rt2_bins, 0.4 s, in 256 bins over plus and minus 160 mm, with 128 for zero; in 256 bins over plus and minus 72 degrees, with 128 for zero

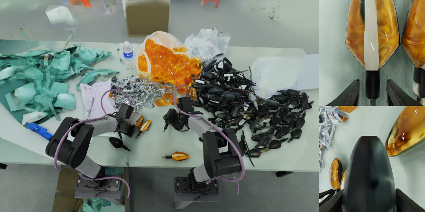R 313 -94 88, 40 47 -79, -29 -75 -59, 51. L 280 109 26, 33 -17 -93, -52 -86 -2, 28. Camera -163 -43 901, 57 0 -82, 3 -100 2

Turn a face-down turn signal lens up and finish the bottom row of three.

0 173 154 147 178 134 132 227 139 123 158 94 129 156 153
